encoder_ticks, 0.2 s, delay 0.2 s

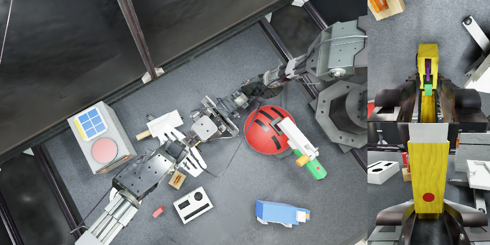R joints -43 39 34 -57 -72 15, 178 -24 21, -18 97 -15, 98 19 0, 30. L joints 22 19 12 -4 38 11, 171 12 59, 6 -32 -94, 98 19 0, 22. Camera 131 52 753, 15 -8 -99, -51 -86 0
1561,2489,2439,1400,1231,2222,30,2296,2266,2186,1999,2485,2171,22

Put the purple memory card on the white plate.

1561,2489,2439,1400,1231,2222,0,2301,2245,2220,2000,2473,2173,22
